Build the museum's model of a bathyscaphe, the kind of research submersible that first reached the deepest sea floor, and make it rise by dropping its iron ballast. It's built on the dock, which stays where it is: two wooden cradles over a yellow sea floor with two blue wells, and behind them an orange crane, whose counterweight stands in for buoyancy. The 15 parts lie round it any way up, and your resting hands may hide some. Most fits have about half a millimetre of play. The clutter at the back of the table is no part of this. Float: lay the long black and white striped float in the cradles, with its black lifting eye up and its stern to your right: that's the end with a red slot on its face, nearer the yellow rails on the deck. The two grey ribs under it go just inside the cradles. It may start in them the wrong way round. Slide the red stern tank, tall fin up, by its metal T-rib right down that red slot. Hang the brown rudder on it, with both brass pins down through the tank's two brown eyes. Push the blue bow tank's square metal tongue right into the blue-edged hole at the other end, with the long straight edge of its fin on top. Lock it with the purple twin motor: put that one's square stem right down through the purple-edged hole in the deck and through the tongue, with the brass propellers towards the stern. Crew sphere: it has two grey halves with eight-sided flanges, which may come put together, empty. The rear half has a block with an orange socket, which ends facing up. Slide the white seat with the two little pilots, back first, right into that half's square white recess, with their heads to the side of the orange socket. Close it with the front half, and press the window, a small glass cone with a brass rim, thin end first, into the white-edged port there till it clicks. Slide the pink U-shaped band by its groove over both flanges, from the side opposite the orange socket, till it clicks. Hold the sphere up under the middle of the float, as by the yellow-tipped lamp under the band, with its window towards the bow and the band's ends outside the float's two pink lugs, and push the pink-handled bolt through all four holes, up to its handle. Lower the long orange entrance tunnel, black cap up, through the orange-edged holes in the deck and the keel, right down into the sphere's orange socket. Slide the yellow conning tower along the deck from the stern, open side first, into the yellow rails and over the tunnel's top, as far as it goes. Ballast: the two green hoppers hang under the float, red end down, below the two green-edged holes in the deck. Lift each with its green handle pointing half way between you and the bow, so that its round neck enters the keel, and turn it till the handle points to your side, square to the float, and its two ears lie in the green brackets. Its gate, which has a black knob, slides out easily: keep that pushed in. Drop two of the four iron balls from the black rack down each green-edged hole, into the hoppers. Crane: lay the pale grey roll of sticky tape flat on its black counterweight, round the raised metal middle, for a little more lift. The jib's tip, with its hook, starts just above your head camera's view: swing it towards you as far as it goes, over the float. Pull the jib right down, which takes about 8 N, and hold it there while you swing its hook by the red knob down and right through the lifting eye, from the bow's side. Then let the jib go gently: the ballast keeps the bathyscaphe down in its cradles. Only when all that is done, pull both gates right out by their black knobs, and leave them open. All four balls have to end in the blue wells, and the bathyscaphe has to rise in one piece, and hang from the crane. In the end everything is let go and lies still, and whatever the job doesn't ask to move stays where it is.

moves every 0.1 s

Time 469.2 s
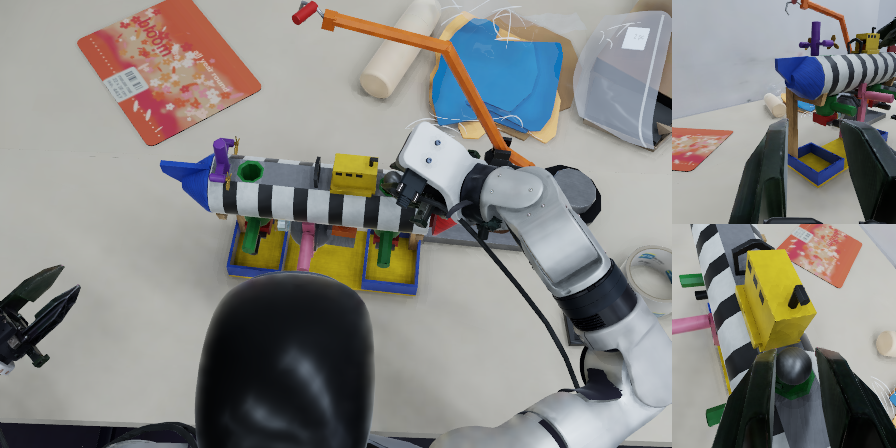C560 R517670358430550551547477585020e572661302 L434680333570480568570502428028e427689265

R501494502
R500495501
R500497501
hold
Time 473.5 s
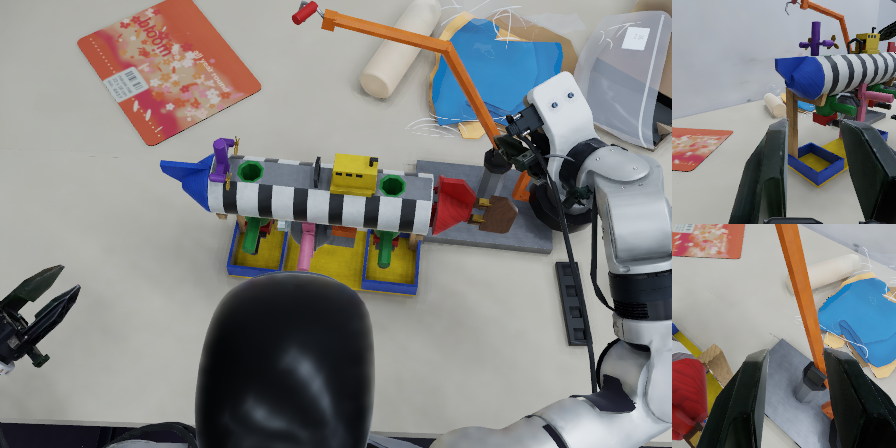C560 R551667372458549576586494551028e574658299 L434680333570480568570502428028e427689265

R537516503496515501500
R536517502496514501500
R535516500497514500500
R536519498496514500500
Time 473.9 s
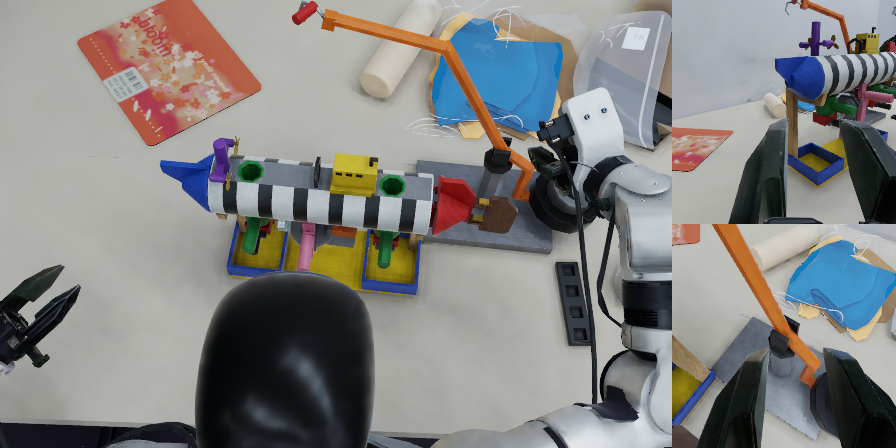C560 R563675372471554579593498536028e575660296 L434680333570480568570502428028e427689265

R536520497496514500500
R534520495497513500500
R534523493496513499500
R532523493496512499500
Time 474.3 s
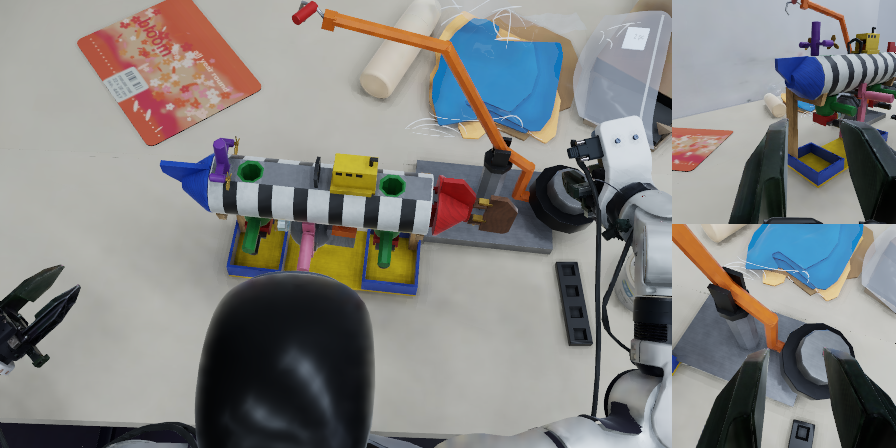C560 R575684370483559579598500521028e576663293 L434680333570480568570502428028e427689265

R530523492497512500500
R530526490496512499500
R529525490496511499500
R527524489496510499500
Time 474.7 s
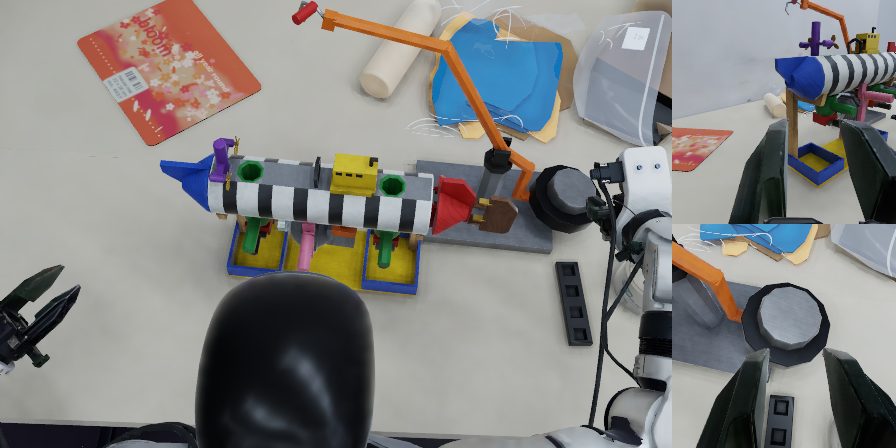C560 R583693367493563577600501508028e577666291 L434680333570480568570502428028e427689265

R528526487496511499500
R526524487496510499500
R518515492498507499500
R515512492498505498500
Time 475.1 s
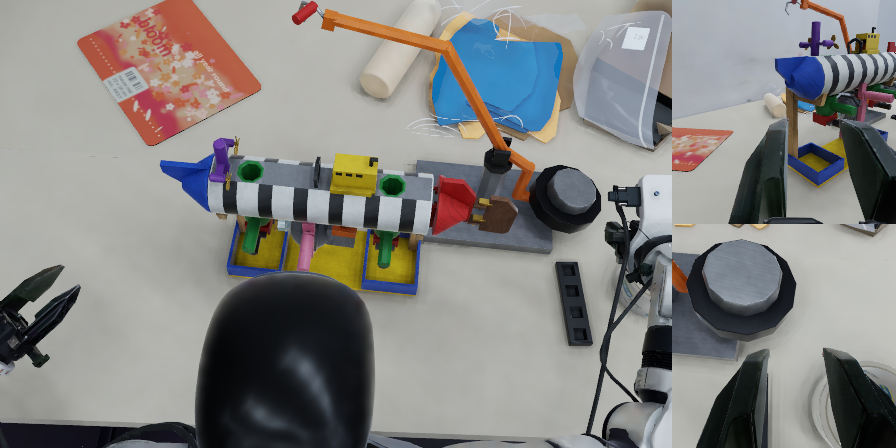C560 R592702362502567574600501496028e577669288 L434680333570480568570502428028e427689265

R513513492497505498500
R513513492497504498500
R511511493498504499500
R510509493498503499500
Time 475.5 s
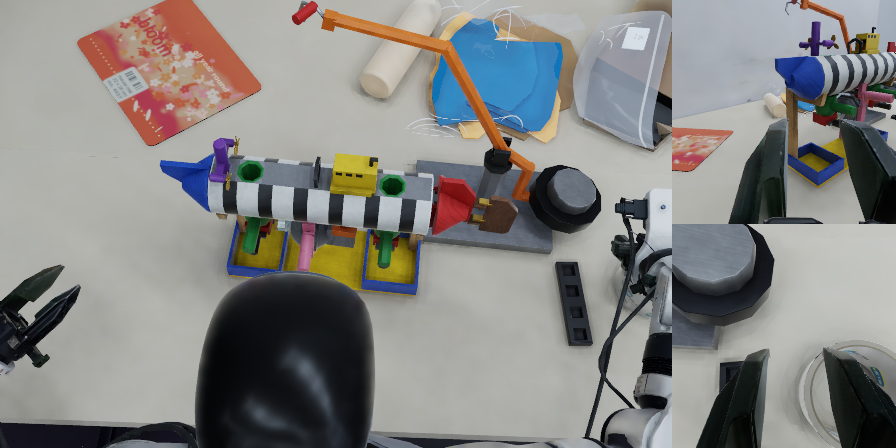C560 R595706360506569572600501491028e577670288 L434680333570480568570502428028e427689265

R507507494498502499500
R507505495498502498500
R506506495
R506506496499502499500
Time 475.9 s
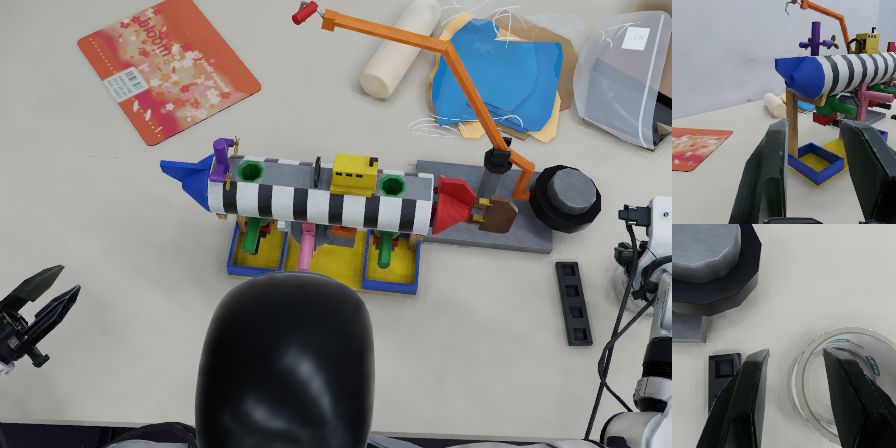C560 R597709359508570571599500488028e577671287 L434680333570480568570502428028e427689265

R507506496499502499500
R505503497
R504501497
R502501498
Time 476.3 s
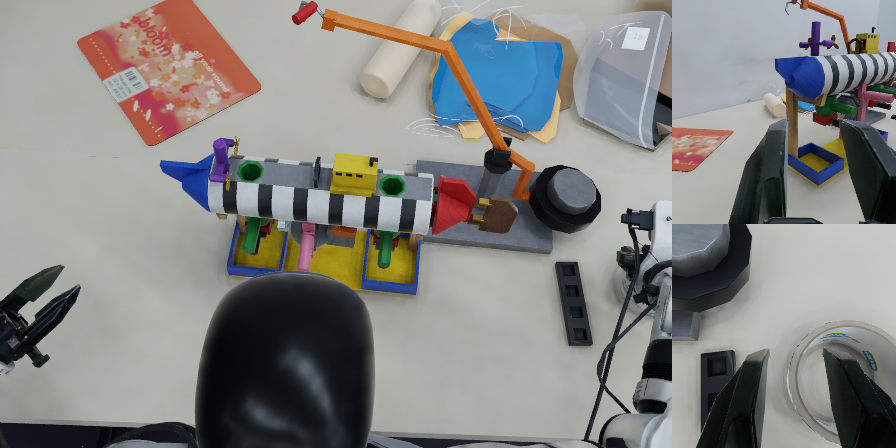C560 R598710358509570571599501487028e576672287 L434680333570480568570502428028e427689265

R502500498
hold
R502499499
hold
hold
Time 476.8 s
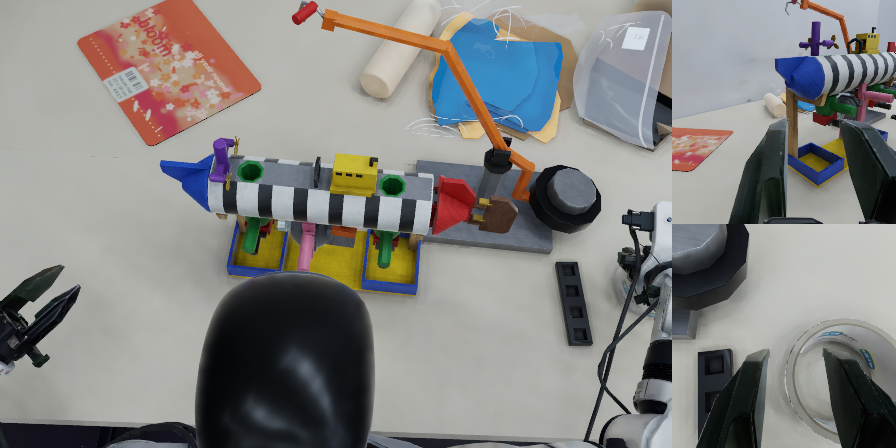C560 R599710358510571570599500486028e576672287 L434680333570480568570502428028e427689265

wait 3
R499505500500499499500
R499510499500499498500
R498514499501498497500
R497515499501498497500
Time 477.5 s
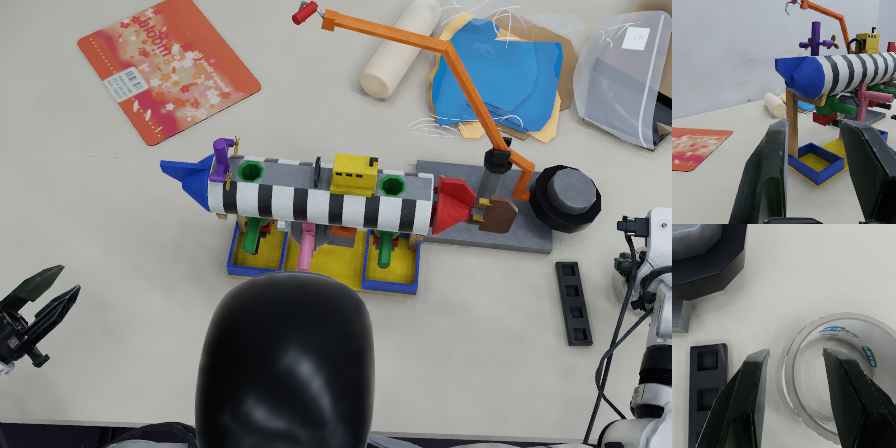C560 R599714357511570570599497488028e576673286 L434680333570480568570502428028e427689265

R497511500
R498508501
R499509500
R500510499
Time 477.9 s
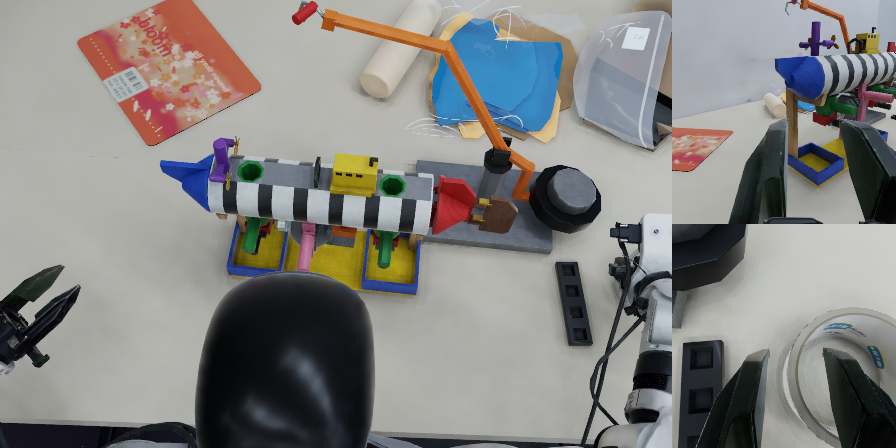C560 R598716357511569571599495489028e576675285 L434680333570480568570502428028e427689265

R499509500
R499510500
R498509500
R499506500
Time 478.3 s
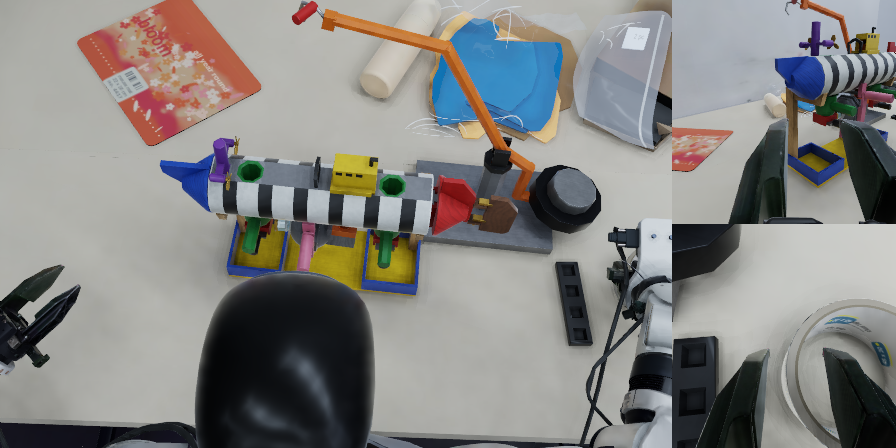C560 R599719357512569571599495488028e575676286 L434680333570480568570502428028e427689265

R498504500
R498503500
R498503500
R498503500
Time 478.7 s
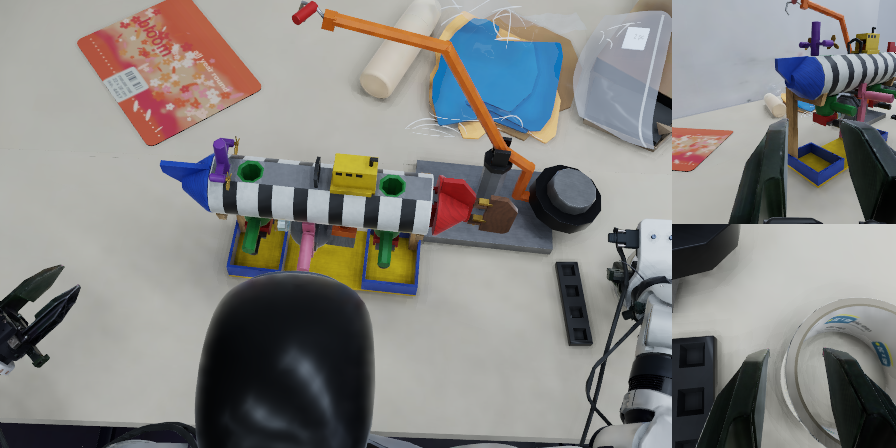C560 R599719357512569571599495489028e575676286 L434680333570480568570502428028e427689265

R498502500
R498502500
hold
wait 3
R500500500500500500494
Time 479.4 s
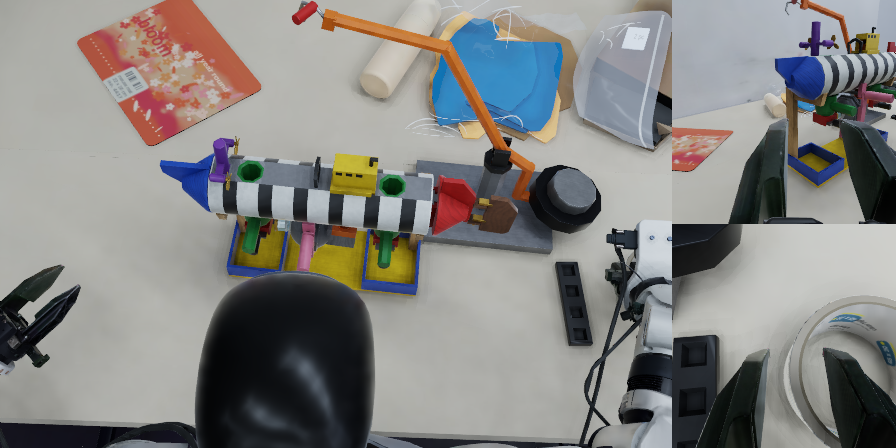C560 R598719357511569571599495489027e575676286 L434680333570480568570502428028e427689265

R500500500500500500494
R500500500500500500489
R500500500500500500489
R499500499500500500490
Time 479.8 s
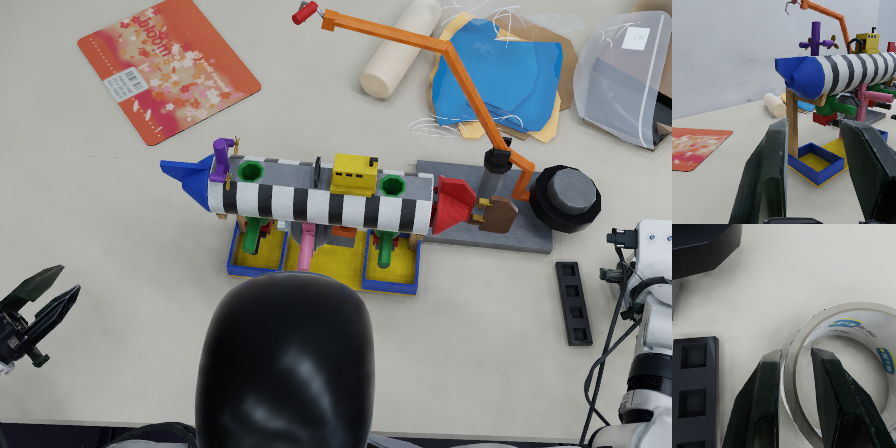C560 R598719357512569571599495489014e575676286 L434680333570480568570502428028e427689265

R499501499500500500492
R500501499500500501493
R501501499499501501495
R501501499499501500495
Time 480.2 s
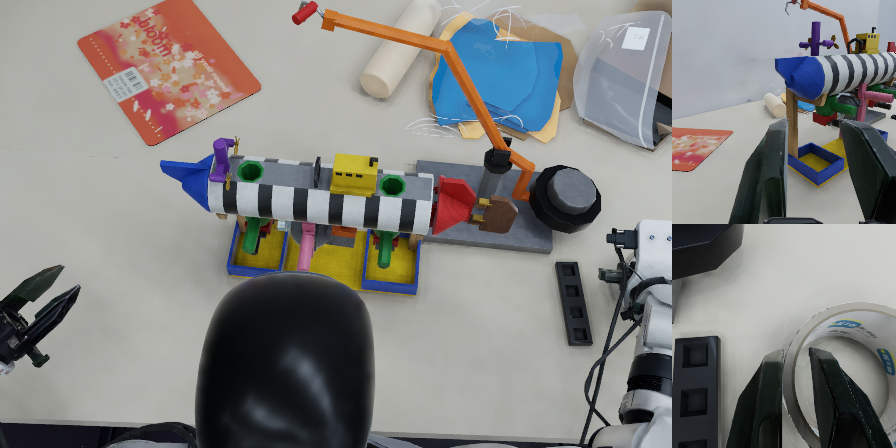C560 R598719357511569571599495489013e575676286 L434680333570480568570502428028e427689265

R501501499499500500504
R500500500
hold
hold
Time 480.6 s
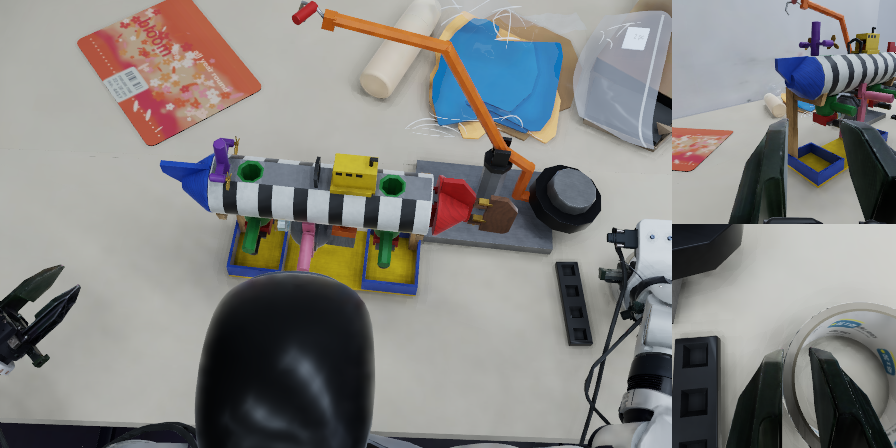C560 R598719357511570571599496489013e575676286 L434680333570480568570502428028e427689265

hold
R500487500
R500474501
R496456513504498501500
R492445524508496502500
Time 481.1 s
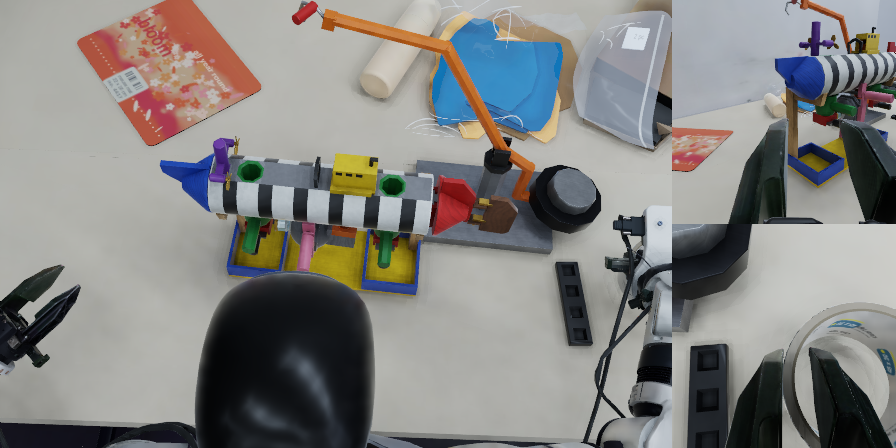C560 R598710359510569571599496490013e576672288 L434680333570480568570502428028e427689265

R480448529507489506500
R472458527504484509500
R471475523499487508500
R474486520496491506500
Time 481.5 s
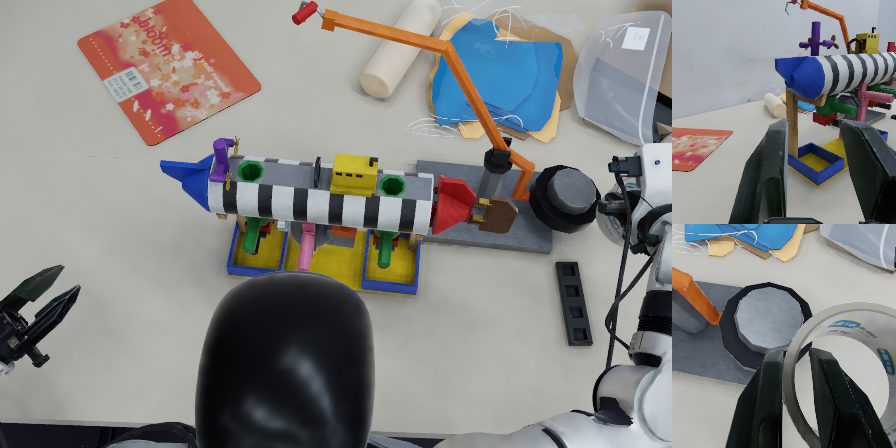C560 R587694370490565576600507507013e574665297 L434680333570480568570502428028e427689265

R476493518494494504500
R482497513495496503500
R487502511496499502500
R489503511
